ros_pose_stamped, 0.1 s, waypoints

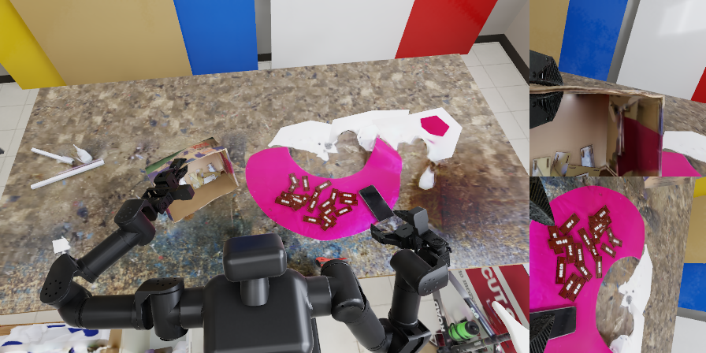R 268 -446 259, 75 31 -59, 38 -92 1, 95. L 566 245 270, 88 -33 -33, -41 -20 -89, 3. Camera -141 -31 1329, 50 -2 -87, -9 -100 -2
right_pose: {position: {x: 0.2683, y: -0.4457, z: 0.2594}, orientation: {x: -0.874, y: -0.175, z: -0.445, w: 0.086}}
right_gripper: {position: 0.0946}
left_pose: {position: {x: 0.5661, y: 0.2449, z: 0.2705}, orientation: {x: -0.572, y: 0.581, z: -0.524, w: 0.245}}
left_gripper: {position: 0.0029}

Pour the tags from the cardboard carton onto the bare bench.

left_pose: {position: {x: 0.5616, y: 0.2430, z: 0.2606}, orientation: {x: -0.458, y: 0.580, z: -0.557, w: 0.380}}
left_gripper: {position: 0.0000}
